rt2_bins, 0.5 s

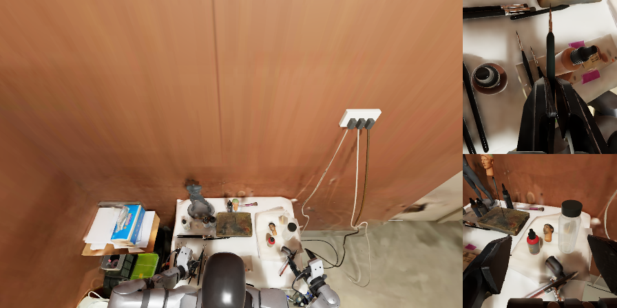R 171 -281 184, 90 37 -25, 37 -93 -6, 80. L 160 148 86, 49 -47 -73, -34 -88 34, 7. Camera -54 -10 1087, 65 1 -76, 1 -100 0

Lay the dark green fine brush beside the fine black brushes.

0 128 128 128 128 128 128 0 115 132 109 131 127 157 255
